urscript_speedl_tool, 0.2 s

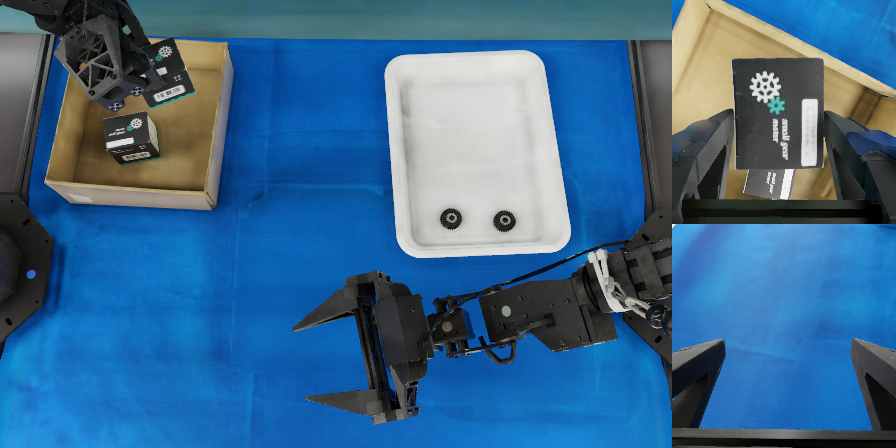R -32 683 57, -92 35 -17, -19 -1 98, 70. L -219 613 383, 40 91 14, 38 -2 -93, 47. Camera 801, -1 95 30, 100 1 0

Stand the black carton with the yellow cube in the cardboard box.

speedl(in_tool([0.000, 0.000, 0.000, 0.00, 0.00, 0.00]), a=5) # right
rq_move(2) # right
speedl(in_tool([-0.050, -0.070, 0.115, 0.09, 0.03, -0.18]), a=5) # left
rq_move(100) # left
